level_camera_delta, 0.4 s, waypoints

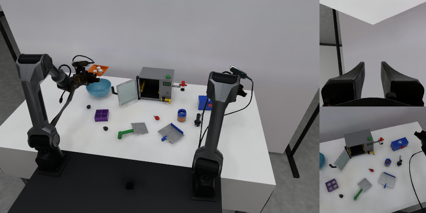R 395 692 961, 60 45 66, -68 -14 72, 24. L -360 691 1068, 26 36 89, -96 0 28, 10. Camera 888, 0 65 76, 100 0 0

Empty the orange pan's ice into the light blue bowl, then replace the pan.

R500500500500500500501 L451538537503504499490
